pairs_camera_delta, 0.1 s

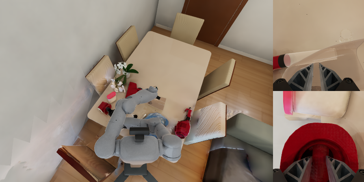R -294 169 1432, -66 -44 61, 27 61 74, 19. L 172 57 1453, 18 14 97, 86 45 -23, 9. Camera 1389, 2 -50 -86

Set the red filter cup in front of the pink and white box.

R: position x=-2 y=+1 z=-1 rotation rx=+0.1 ry=-0.1 rz=-0.3 grip=-19 | L: position x=-3 y=+21 z=+5 rotation rx=-2.2 ry=-0.3 rz=+0.8 grip=+1
